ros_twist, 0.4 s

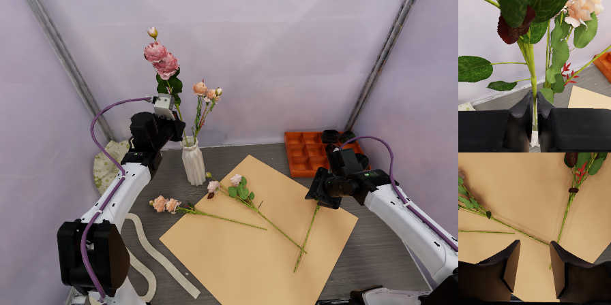R 307 -241 176, 52 5 -85, -39 -87 -30, 43. L 547 189 337, 92 -38 -9, -38 -92 4, 5. Camera -73 48 831, 69 -2 -73, -6 -100 -3

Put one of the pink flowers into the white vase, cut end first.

right_twist: {linear: {x: -0.064, y: 0.018, z: -0.113}, angular: {x: -0.12, y: 0.47, z: -0.11}}
right_gripper: {position: 0.040}
left_twist: {linear: {x: 0.008, y: 0.002, z: -0.125}, angular: {x: -0.06, y: 0.09, z: -0.01}}
left_gripper: {position: 0.000}
